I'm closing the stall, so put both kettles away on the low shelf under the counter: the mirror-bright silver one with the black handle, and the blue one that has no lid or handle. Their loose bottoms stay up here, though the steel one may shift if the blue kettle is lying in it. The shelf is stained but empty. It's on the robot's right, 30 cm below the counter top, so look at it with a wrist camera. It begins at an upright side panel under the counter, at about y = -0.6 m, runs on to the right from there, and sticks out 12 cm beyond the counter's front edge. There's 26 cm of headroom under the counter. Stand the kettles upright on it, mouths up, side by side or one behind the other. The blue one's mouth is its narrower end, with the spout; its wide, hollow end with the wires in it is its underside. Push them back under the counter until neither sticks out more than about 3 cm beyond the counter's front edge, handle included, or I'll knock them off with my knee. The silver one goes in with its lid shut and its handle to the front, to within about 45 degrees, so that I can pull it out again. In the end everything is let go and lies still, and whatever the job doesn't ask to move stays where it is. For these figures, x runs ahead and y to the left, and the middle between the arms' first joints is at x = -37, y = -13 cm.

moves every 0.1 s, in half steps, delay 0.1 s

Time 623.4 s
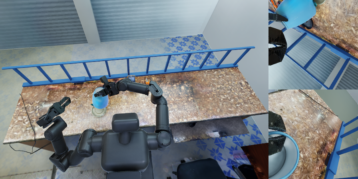C559 R411770398422562512547544576010e540717365 L374739375520547586444433550000e384774269

hold
hold
hold
R504498500e506500500
R520494503e522502501
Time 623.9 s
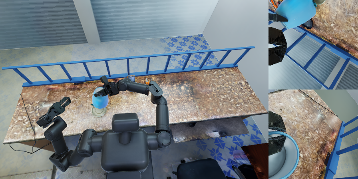C559 R411770398422561512547544576010e542717365 L374739375520547586444433550000e384774269

R544488509500500502491e544504501
R567486514498502504490e566508498
R587482516496502506490e587510494
R605478515498502506491e601510487
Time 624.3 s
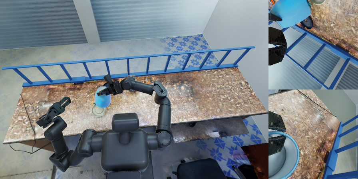C559 R423766399420559511545547576010e553718363 L374739375520547586444433550000e384774269

R621474514500504504490e614510475
R636474509502506502491e621510464
R644474503506506502490e628510450
R653478496508506501490e628508436
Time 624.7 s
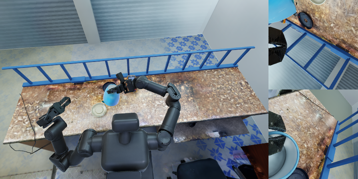C559 R448759401419557515546546576010e575719357 L374739375520547586444433550000e384774269

R655484484508506497491e623504424
R654490474509508493490e616498411
R650494468511508491490e607494403
R643502459511508487490e595492396
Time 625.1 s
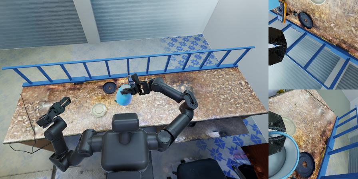C559 R478756396422558522550538577010e597718341 L374739375520547586444433550000e384774269

R633510455511508485491e579488395
R619514452509506483490e565486398
R607518453507506482491e550484405
R589518458507506482490e540484414
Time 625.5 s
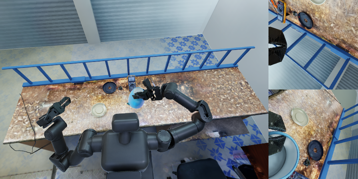C559 R502757386430565529557527578010e611716322 L374739375520547586444433550000e384774269

R573520463505506484491e529484430
R554516471503504488491e518488447
R535512482501502492491e510494467
R516510493e505498486
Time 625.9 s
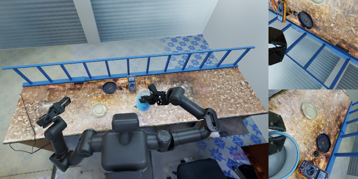C559 R513759380436569533561520577010e616713311 L374739375520547586444433550000e384774269

R506508496
R502506498
R502504498
R502504500
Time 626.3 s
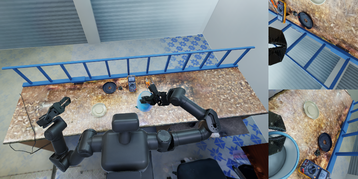C559 R513759380436570533561519577010e616713310 L374739375520547586444433550000e384774269

R504506500
R502504500
hold
hold
hold
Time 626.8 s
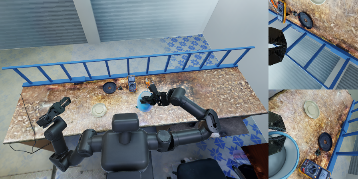C559 R514760380437570533561519577010e616713309 L374739375520547586444433550000e384774269

hold
R508502503500502500491e503498492
R529504514502506500491e506496476
R560502530504514502491e511490453
R592504538504520502491e513488429
R624506540506524502491e512486409
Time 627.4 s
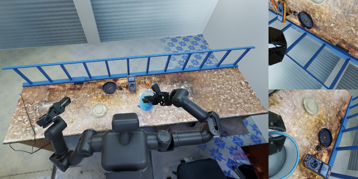C559 R524761384438569538566519573010e618711300 L374739375520547586444433550000e384774269

R650506534508526503491e507484388
R675512514506528500491e498484374
R691514489504530500491e487488363
R697514463506528500491e473492356
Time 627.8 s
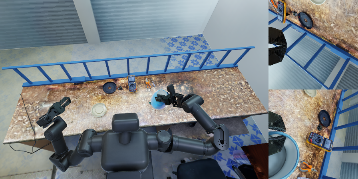C559 R557763387445566551577517561010e617709277 L374739375520547586444433550000e384774269

R695516433504526498491e457496355
R683524400500526498491e443502358
R660528376498522498491e431508365
R632534356496520500491e422512377
